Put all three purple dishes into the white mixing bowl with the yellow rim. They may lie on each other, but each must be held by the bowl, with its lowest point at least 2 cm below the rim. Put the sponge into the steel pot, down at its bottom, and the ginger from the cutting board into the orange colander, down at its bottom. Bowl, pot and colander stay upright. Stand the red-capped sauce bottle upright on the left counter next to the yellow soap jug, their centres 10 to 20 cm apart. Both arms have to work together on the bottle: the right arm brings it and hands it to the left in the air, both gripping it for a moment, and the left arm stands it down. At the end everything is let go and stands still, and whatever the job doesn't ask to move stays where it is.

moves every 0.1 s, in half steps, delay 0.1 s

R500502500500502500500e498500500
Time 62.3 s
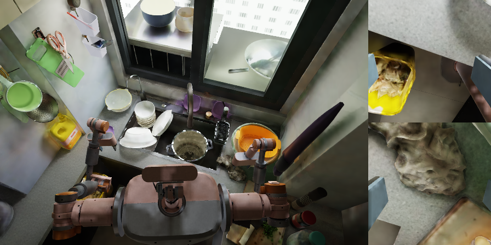C557 R589803367498600500600502507078e604792318 L386801395501600500600499503078e380781335

R498506504500510498500e490502497
R498510504502518496500e483506492
R500514504503526492500e475508487
R500518502503536490500e468510482
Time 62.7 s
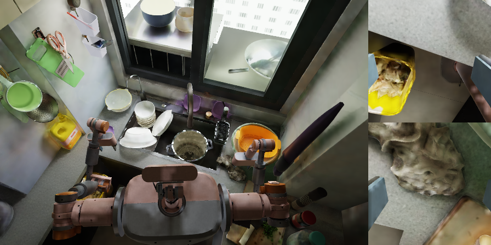C557 R590804367500600501600500497078e603793316 L386801395502600500600499503078e380781335

R502520500505542489500e462510478
R504520496505548487500e457512473
R507520493506552485500e453512471
R509518489508556483500e447510466
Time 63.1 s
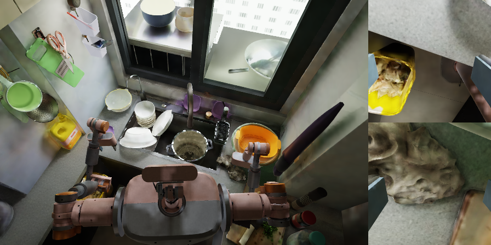C557 R592808366511599502593491464078e595795312 L386801395502600500600499503078e380781335

R514516481510560481500e446510462
R519512476510560481500e444508460
R521508470512560479500e442504458
R524502464513562477500e440502457
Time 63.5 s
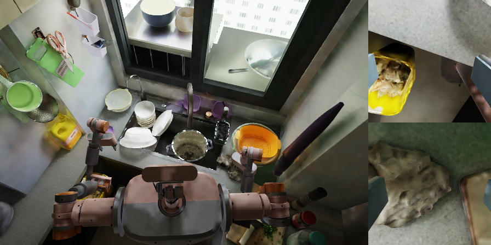C557 R597811362527596501565483426078e585797304 L386801395502600500600499503078e380781335

R525498456513560475500e440500457
R525492452513558473500e442496458
R526486448513554473500e444494458
R524482446515550475500e448492460
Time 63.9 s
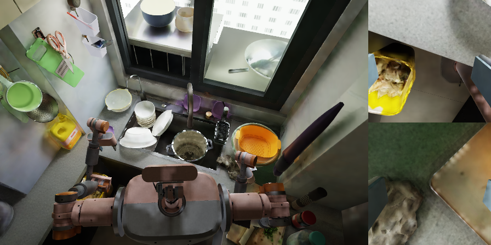C557 R603809353544590495522483404078e574797296 L386801395502600500600499503078e380781335

R522478446513548475500e452490463
R520476448511542477500e455490469
R517476452510536479500e459490471
R515478457510530481500e465490472
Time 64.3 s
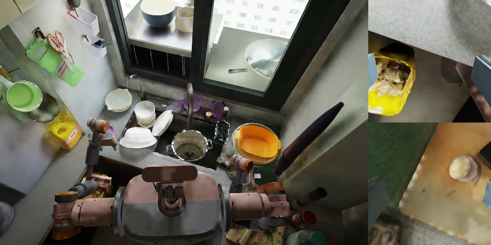C557 R609805341556581486486492401078e565795289 L386801395502600500600499503078e380781335

R510480465508524485500e472492479
R505486474503516488500e479494486
R502492486503508492500e487496491
R498498496e492498495
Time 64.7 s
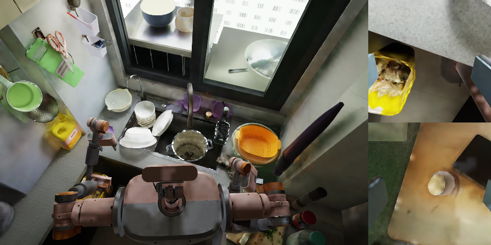C557 R611801335562576480469500405078e560794285 L386801395502600500600499503078e380781335

hold
hold
hold
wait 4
R502510498500500500472 L498500502502492498460
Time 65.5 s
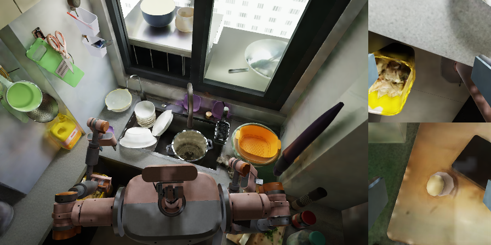C557 R611801334563575480469501405078e560794284 L386801395502600500600499503078e380781335

R504520498500500500472 L493500505504482496460
R509540495498500500489e556514480 L487502511511462491461
R513554491e575516472 L482502514515448488478
R519548490 L478502514517442488491
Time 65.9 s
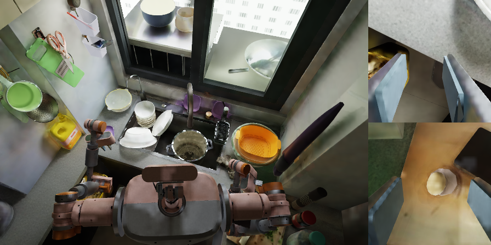C557 R612806334563575480468501405052e565795281 L384801397505600505597494522026e382782333

R519542490 L478500516518438486500
R519534492e556506480 L478502516518438486500
R521528492e566508487 L478502516518438486500
R521520494 L478502516518438486500e527518471
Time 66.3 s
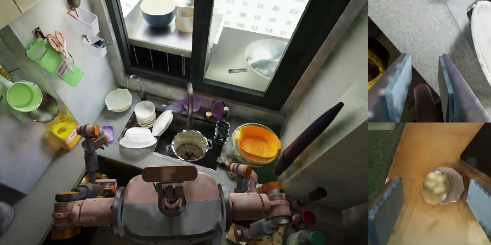C557 R615814332563575480468501405051e575796275 L379801400509597521577480561021e389786329

R515516494 L478502516518438486500e524516468
R508508497e530502497 L476502514517440488500
R504504498e534504506 L476502514517438488500
L478502516518438486500
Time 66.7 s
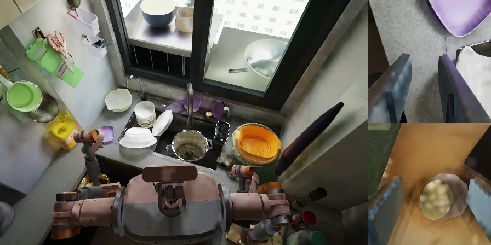C557 R618817331563575479469500405051e581796273 L374801404504593537539464585021e396789323

L478502516518438486500e522514466
L481502512515444488500e504516464
Re519502506 L481502510515454492500
Re523502507 L487500507511468495500
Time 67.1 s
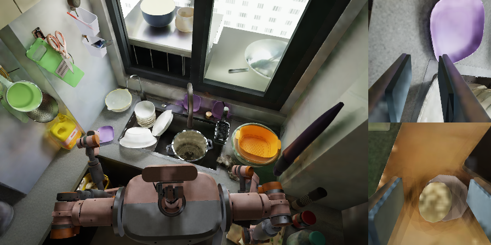C557 R618817331563575479469500405051e583796273 L370801407494587548496451587021e402791317

L496502504504482496500e480508482
L498502502502492498500e465508486
hold
hold
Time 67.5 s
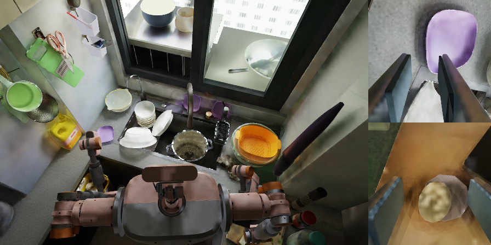C557 R618817331563575479469500405051e586797274 L369801408490586551484448584021e401793314

hold
hold
hold
hold
R500500500500500502460
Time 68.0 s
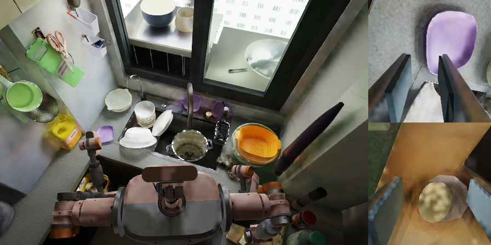C557 R618817331563575479469500405051e586797274 L368801408490586551484448584021e401793314

R500500500500500500460
R500500500500500500478
R500500500500500500486
R500498500500500500486
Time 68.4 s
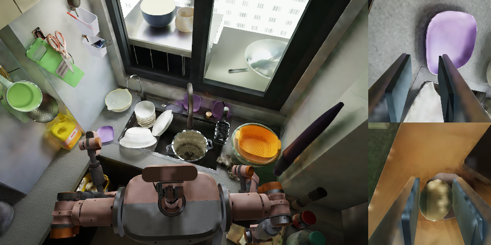C557 R618818331563575479469500405025e586797274 L368801408490586551484448584021e401793314

R500500500500500500486
R499492510498492496490 L501510508
R498484518499484490490 L502522514
R497468542498464478490 L505544525e462508480
R496454558496450467490 L506560535e450510476
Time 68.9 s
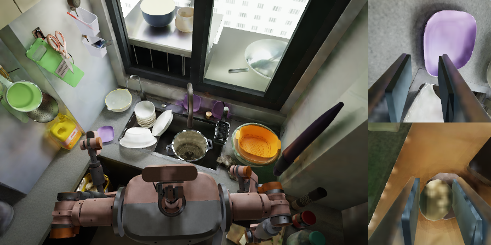C557 R618815334568571485478500402025e588797275 L369804410490585552484447583021e400793313

R477436580499448472490 L504566535
R462424594500450480490 L504564535
R451420601503462490490 L503554530e467502492
R445420601502472496490 L501546524e456500493
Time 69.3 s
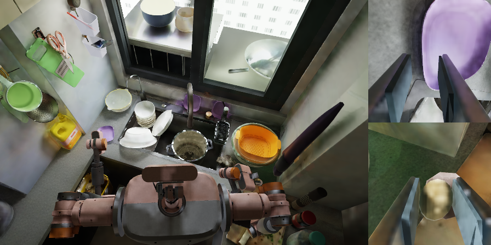C557 R613802350581558510514498401024e591798283 L371816418490585552484447584021e395794310

R441420600502474502490 L496532516
R441420600504474504490 L495524511
R457426604496468516490 L497514508
R472430606485464527490 L500506502e472498497
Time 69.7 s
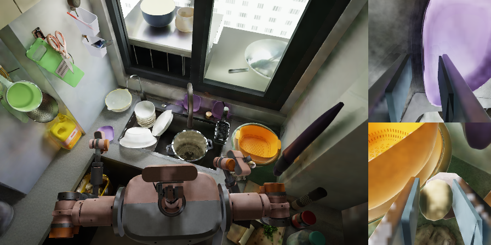C557 R601787371575560526535497406024e584797306 L370822421490585551485448584021e390794309

R504448589478466540490 Le466498496
R526468571471468549490
R547484553468474553490e537440625
R555490546466476555490e554436616
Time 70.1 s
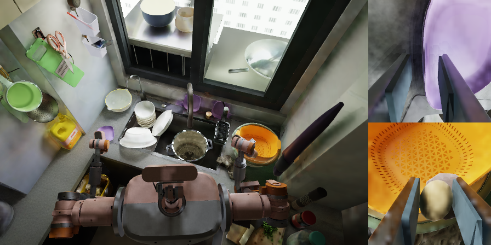C557 R602779387547584528560493420024e581788331 L370823421490586551484448584021e386794309

R564510545464476550490
R565528547464476550490 Le478498498
R558560544476484534490 Le478498498
R548582537490496517490
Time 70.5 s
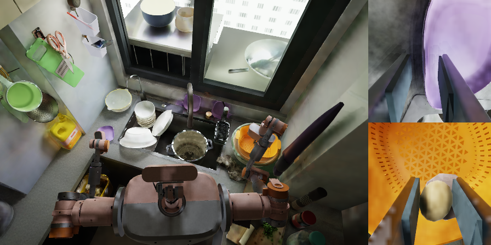C557 R615782397512599511575498434024e591778347 L370823421490586551484448584021e385794309

R535594530495498506490
R529596525
R517580514
R508564505
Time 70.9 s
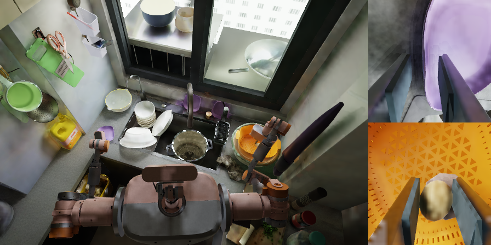C557 R622800404507599508576499435024e592781344 L370823421490586551484448584021e384794309

R502546502
R498532500
R498516498 Le488498499
R498504498 Le488498499
